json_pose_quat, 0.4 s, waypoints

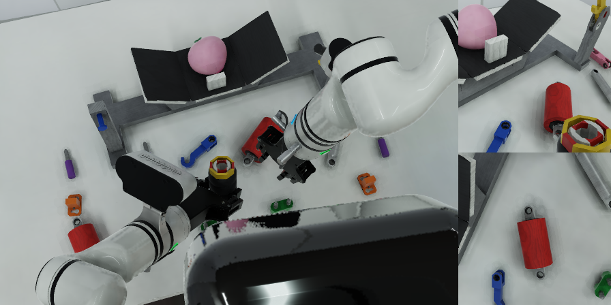R 287 -67 131, 16 17 -97, -82 -53 -23, 31. L 285 17 79, 43 -58 -69, -68 -71 17, 43. Camera 16 71 922, 36 -9 -93, -24 -97 0
{"right": {"position": [0.287, -0.067, 0.131], "rotation": [0.114, -0.874, 0.472, -0.029], "gripper": 0.031}, "left": {"position": [0.285, 0.017, 0.079], "rotation": [0.218, 0.865, -0.310, 0.329], "gripper": 0.043}}

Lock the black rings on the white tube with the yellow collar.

{"right": {"position": [0.282, -0.113, 0.095], "rotation": [0.047, -0.921, 0.370, -0.111], "gripper": 0.030}, "left": {"position": [0.280, 0.012, 0.081], "rotation": [0.263, 0.909, -0.187, 0.263], "gripper": 0.000}}
